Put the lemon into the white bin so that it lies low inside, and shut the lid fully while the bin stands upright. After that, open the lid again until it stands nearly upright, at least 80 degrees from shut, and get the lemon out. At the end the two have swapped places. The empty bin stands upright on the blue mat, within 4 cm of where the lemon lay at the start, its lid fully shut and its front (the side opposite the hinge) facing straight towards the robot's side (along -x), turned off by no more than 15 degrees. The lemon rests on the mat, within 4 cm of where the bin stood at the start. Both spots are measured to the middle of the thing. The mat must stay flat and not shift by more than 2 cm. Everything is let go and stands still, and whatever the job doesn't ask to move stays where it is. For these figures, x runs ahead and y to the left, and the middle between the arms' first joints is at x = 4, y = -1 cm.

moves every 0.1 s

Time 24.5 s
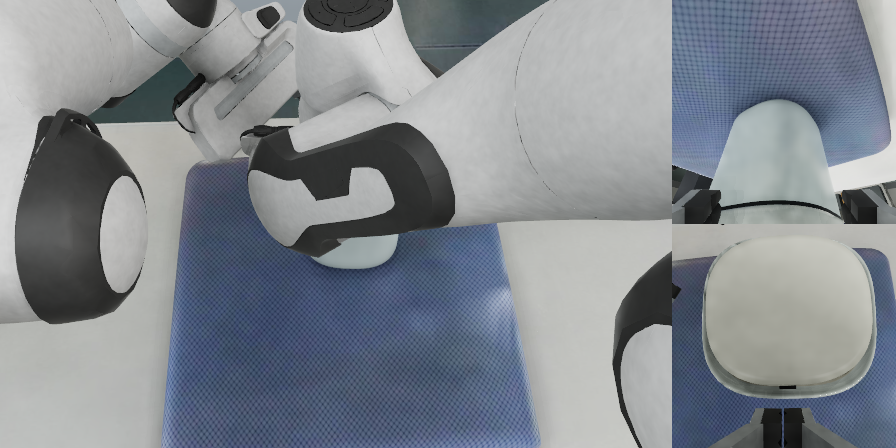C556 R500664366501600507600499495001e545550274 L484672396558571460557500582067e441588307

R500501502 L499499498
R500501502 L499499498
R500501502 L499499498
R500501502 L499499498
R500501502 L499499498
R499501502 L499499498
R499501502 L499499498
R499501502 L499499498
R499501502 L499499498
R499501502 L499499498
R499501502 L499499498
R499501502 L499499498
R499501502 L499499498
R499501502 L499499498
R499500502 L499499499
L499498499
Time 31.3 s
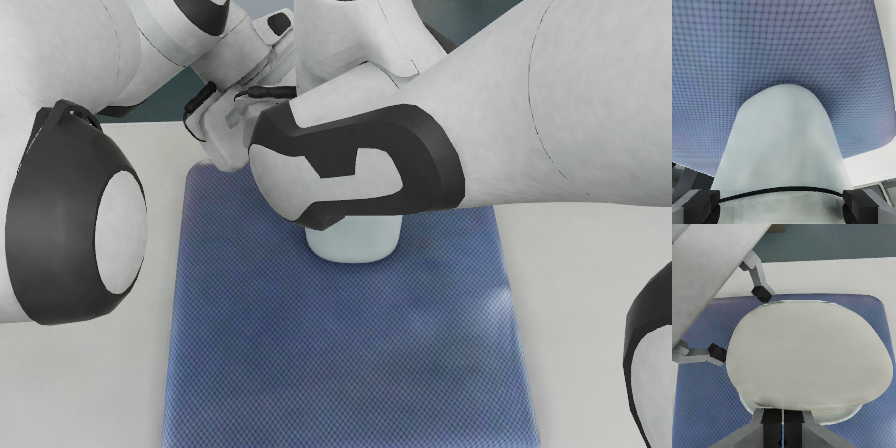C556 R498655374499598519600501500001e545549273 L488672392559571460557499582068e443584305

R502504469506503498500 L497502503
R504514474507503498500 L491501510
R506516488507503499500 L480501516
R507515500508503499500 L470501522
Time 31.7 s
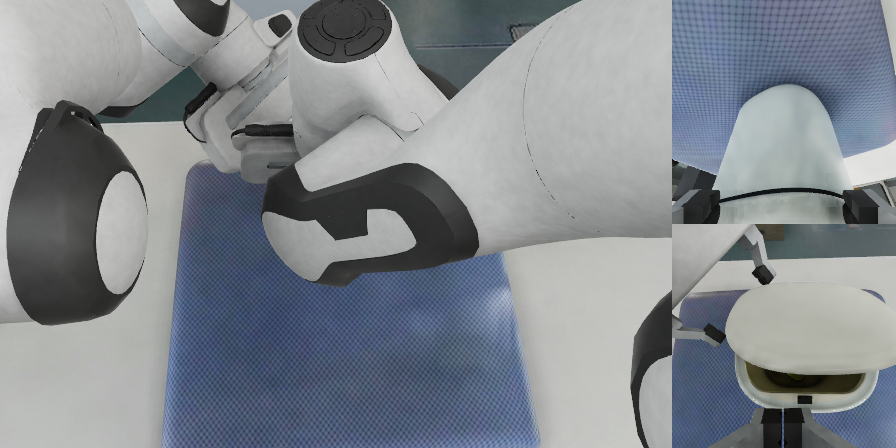C556 R498660369500597525600500501001e545548271 L487672392559570459557500582068e442584306

R506504515508503499500 L458501521
R504495525508503499500 L451502518
R502481533506503499500 L450503509
R501471539504503500500 L452502501
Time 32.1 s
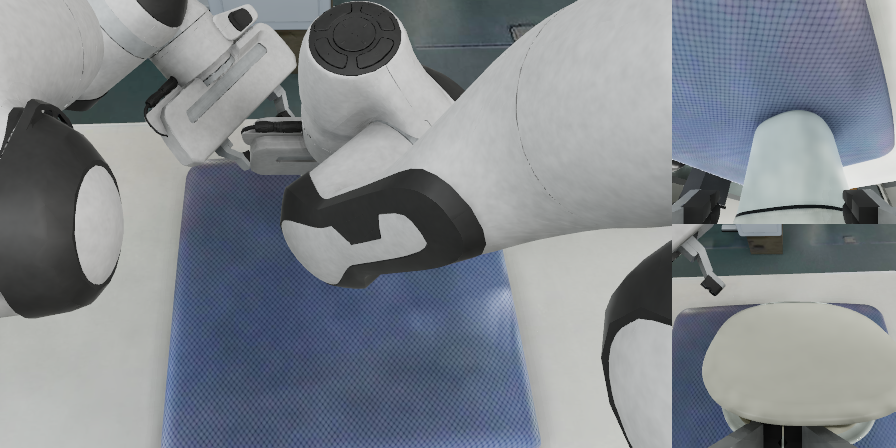C556 R500661376499595531600501500001e544550274 L475672395560569460555501583068e438586307

R500467541500503500500 L461502496
R502468542496502499500 L469501492
R502473539491501499500 L478499491
R500478536488501499500 L484496492
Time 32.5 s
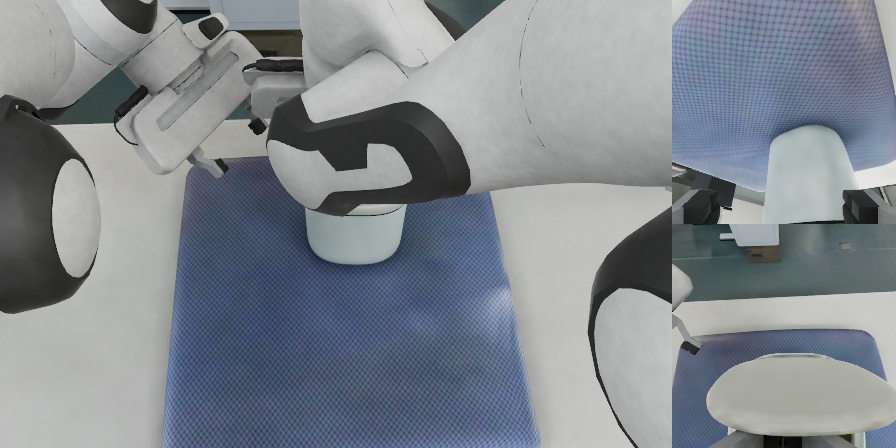C556 R500652387500596529600500498001e544552278 L468673393560569460555501583068e435585306

R499484528487500500500 L488495495502501502500
R497488522487500500500 L489495497502501502500
R496492513490500500500 L489495499502501502500
R496493507493500500500 L489496500503501502500
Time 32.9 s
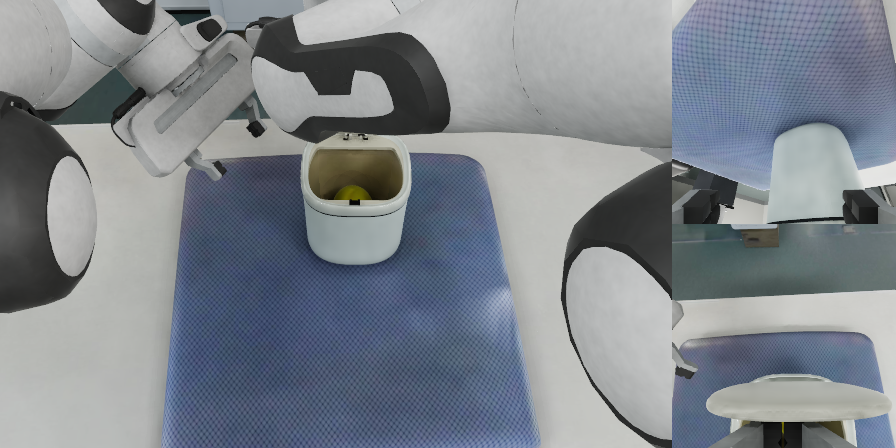C556 R501650394501598520600500498001e544556283 L468673392560569459556501583068e435584306

R496494502496500500500 L489496501503501502500
R496493499497500500500 L489497501503501502500
R497492497497500500500 L491497501502501502500
R498492497497500500500 L494498501
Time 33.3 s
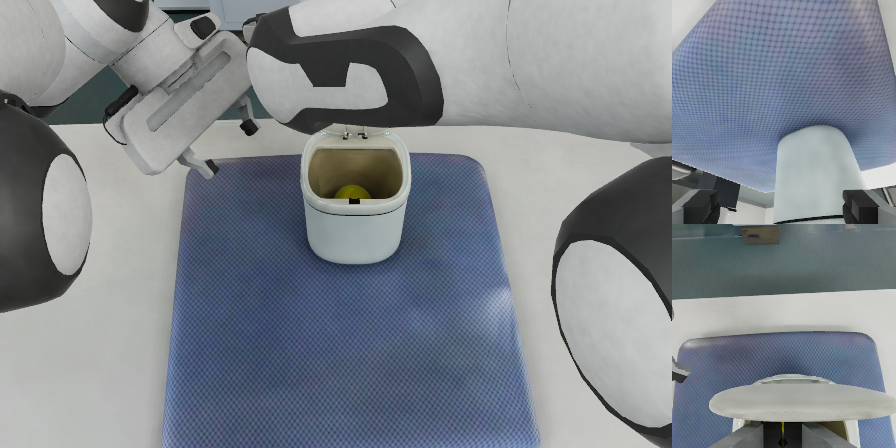C556 R500651395501598519600500498001e544557284 L466672392559570459556500583068e434583305

R499492497 L498500501
R500494498
R501496498 L502502500
R501498498 L502502501
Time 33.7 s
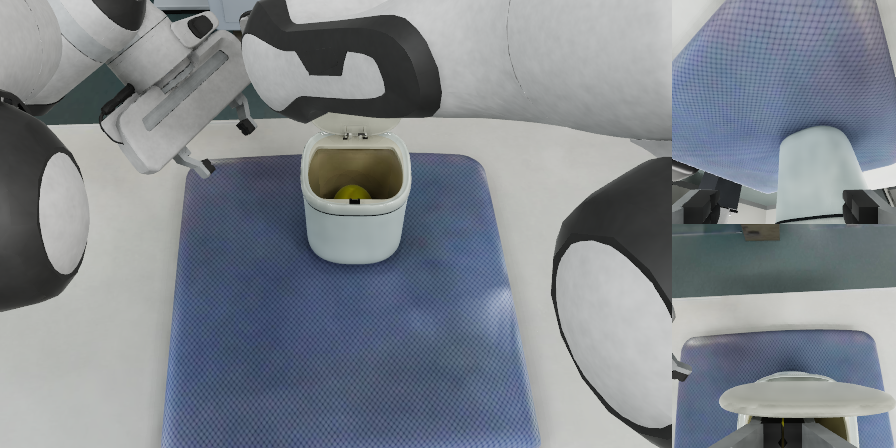C556 R499649395501599517600500498001e544557284 L465672392558570459557500582068e434582305

R501498498 L502502501
R501499498 L502501502
R501499498 L502501501
R501499498 L502501501
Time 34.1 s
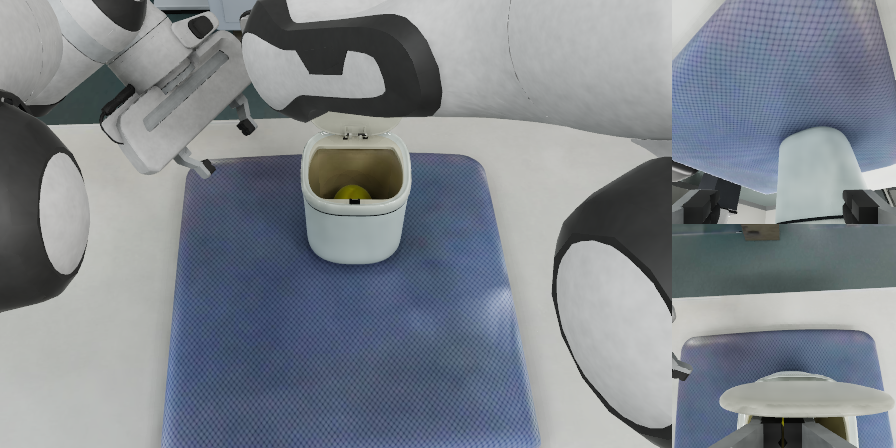C556 R499649395501599517600500498001e544557284 L465672392558571460557500582068e434582305

R501499498
R501500498
R501500498
R501501498
R501501498
R501501498
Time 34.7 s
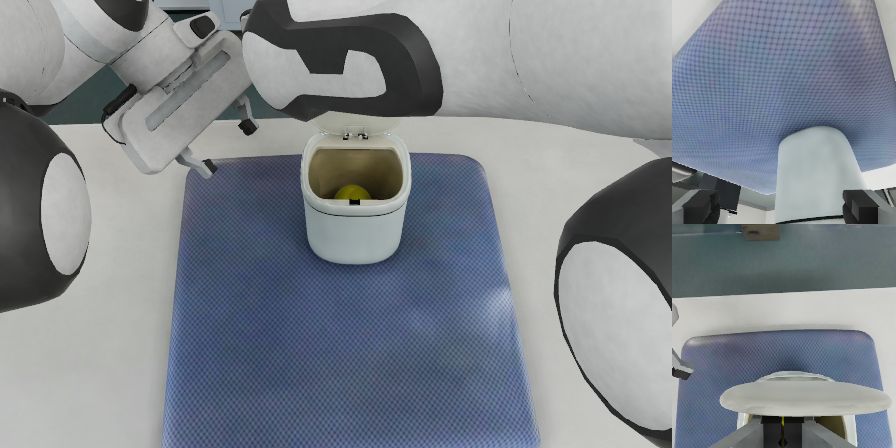C556 R499649395501599517600500498001e544557284 L465672392558571460557500582068e434582305

hold
hold
hold
hold
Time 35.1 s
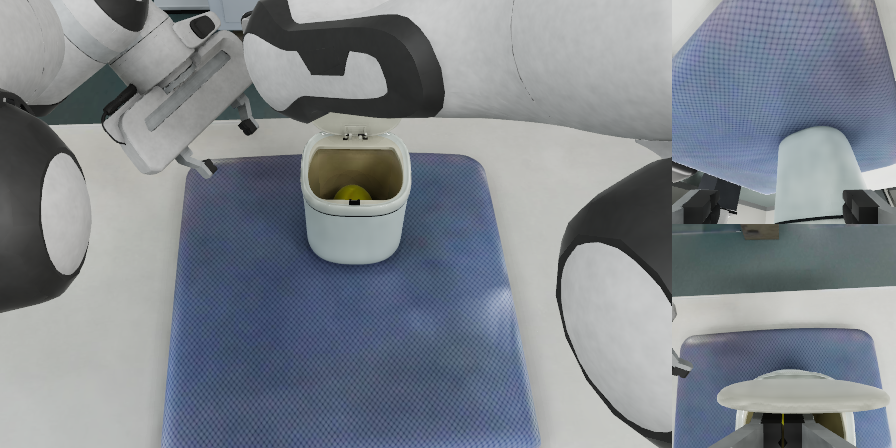C556 R500649394501599517600499498001e544557283 L465672392558571460557500582068e434582305

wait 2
R502500494497503501500 L500501500499498498500
R506500487494506501500 L501502499499496496500
R514501477486513504514 L503505498497492491487
R521501469480520506505 L504506497495488487487
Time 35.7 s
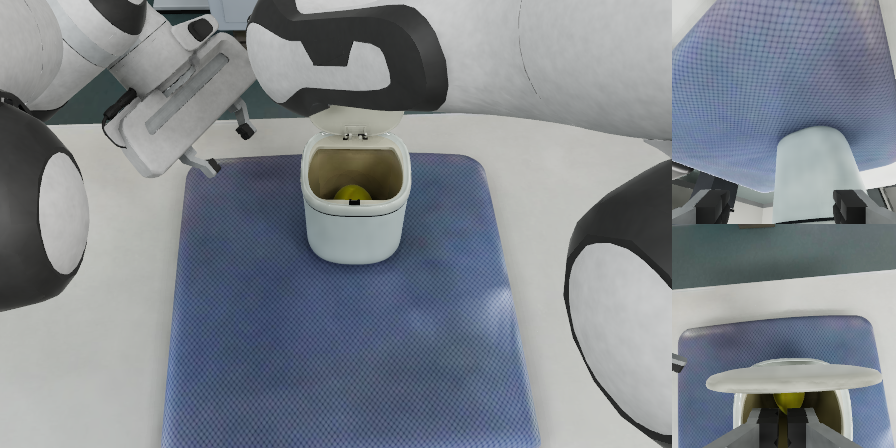C556 R502650390499600508600501492008e545556283 L466673391562568461554500584052e433583305

R526504472477526511506 L505507496494484483487
R528506478476530514500 L506508495493483481500
R529510487476532517518 L506508495493482480484
R528513492476533518509 L507507494494482479500
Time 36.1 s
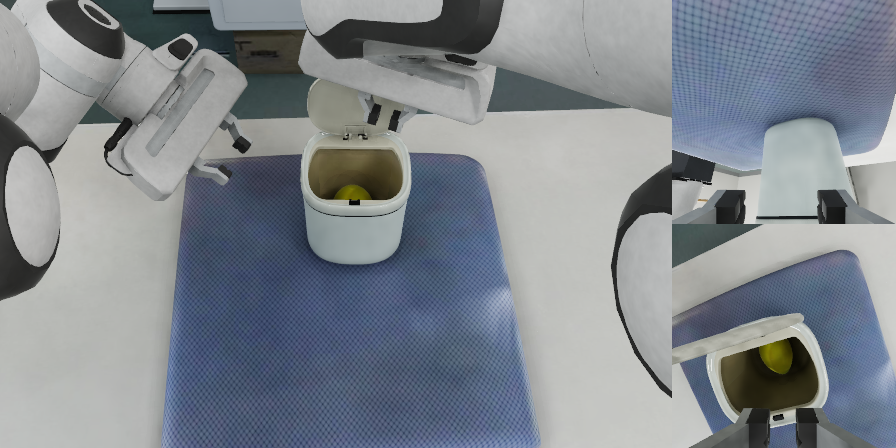C556 R511651383483598486593511464018e550555283 L467676390578554468539498592033e429584305

R526515497476533519515 L508507495494482479484
R524517501476533519510 L508506495494482479500
R522518504476533519516 L508505495494482479485
R522518506475533519510 L507505495494482479500
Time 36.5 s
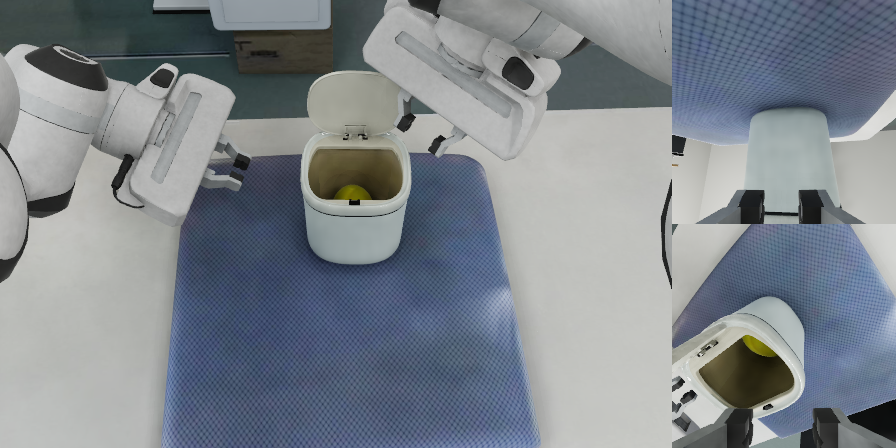C556 R521654381457587474574516434037e557557287 L469679389591536480522498598013e424585305

R522518507475533520515 L507505495495483480488
R523517507474532520509 L507505496495483481500
R521519508475531521515 L511503497496486484493
R518521508475530523509 L514501499498488487500
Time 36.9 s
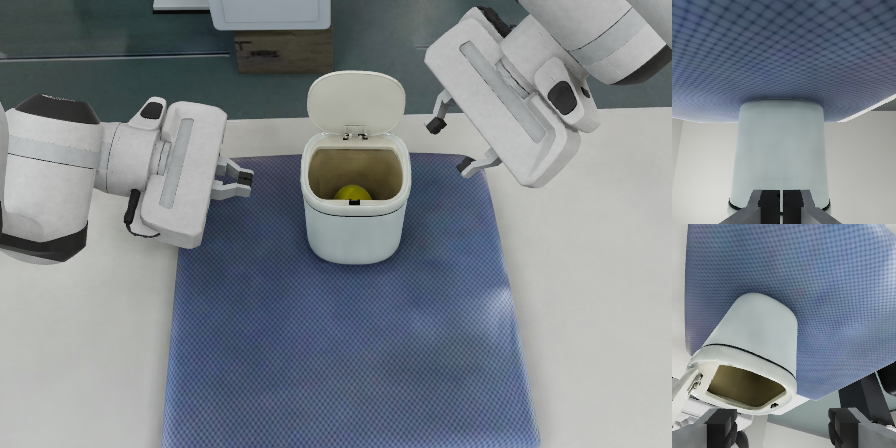C556 R529659381432568473545511412055e565562292 L471682387598520493507502600001e420587305

R509529510478527527506 L518498500499492491500
R500537511481524530500 L521496501500495495500
R491546512485521534500 L523495502501497497499
R486552512488519537500 L524495502502498498499
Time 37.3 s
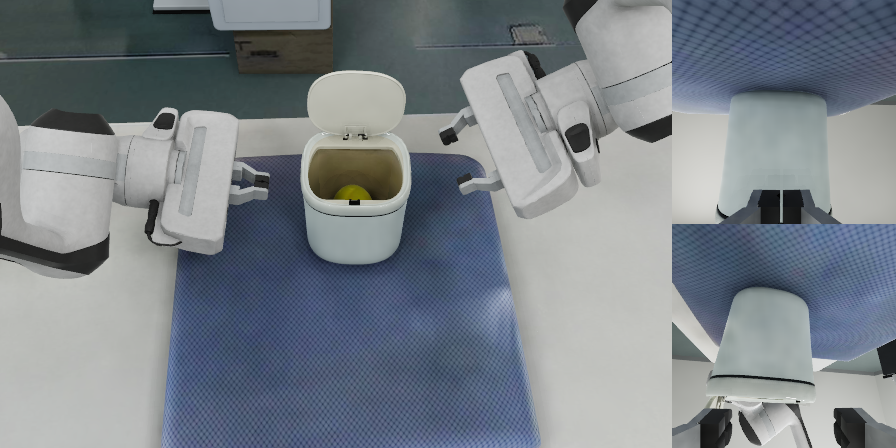C556 R530667382409540485518504402058e573570298 L476682386599515496503503600001e420587305

R483550512492516534500 L523496502502498498499
R483546512495514531500 L523496501
R482532513497509522500 L519497501
R482520513498505515500 L514497501
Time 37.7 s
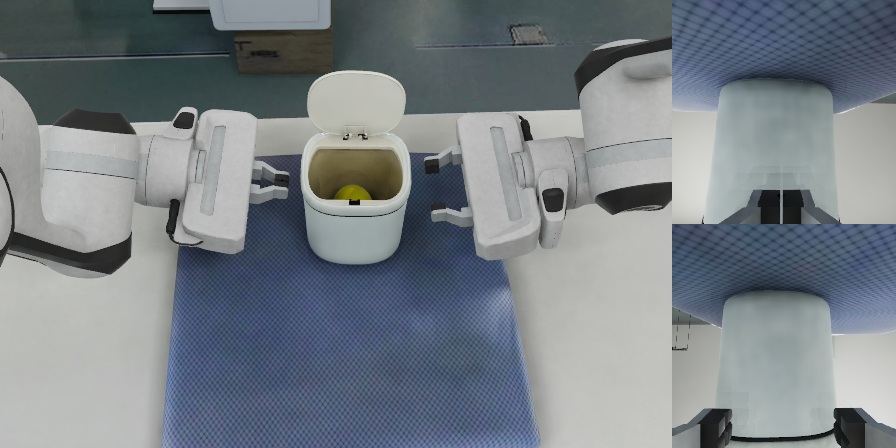C556 R524679383401512497503500400058e579583304 L482682386599515496503503600001e422587306

R484510512499501508500 L509497502
R487504511500500504500 L505497502
R493503509 L503497503
R497504507 L502497502
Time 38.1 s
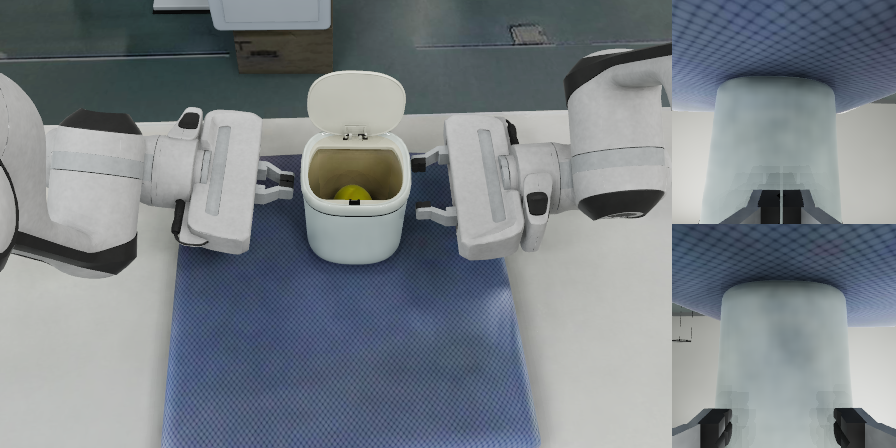C556 R521679384400508498502500400058e580586306 L483682386599515496503503600001e422587306

R499507506 L502497502
R499507505 L503497502
R499507504 L502497502
R498507503 L502497501
